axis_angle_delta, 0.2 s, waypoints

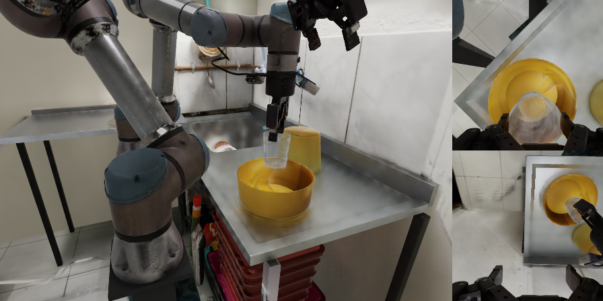R 376 -347 438, 50 0 -86, -2 100 -1, 88. L 376 -177 211, 0 0 -100, 71 71 0, 75. Camera 8 -755 442, 33 87 -38, 94 -35 0

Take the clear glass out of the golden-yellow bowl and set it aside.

left position: 0.1 1.0 0.0; rotation: 0.19 0.09 0.98 0.2; gripper: 3.5
